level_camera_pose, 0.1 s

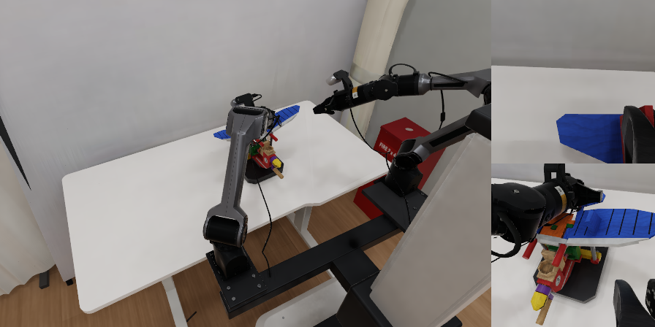R 245 547 857, -68 60 42, 63 19 75, 16. L -25 689 1011, -43 51 75, 86 -2 50, 5. Camera 840, 0 68 73, 100 0 0
R561637464432560542563519575016 L494672503457551575586498550005

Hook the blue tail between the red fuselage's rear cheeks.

R561637464432560542563519575015 L494671502456550574586499551000
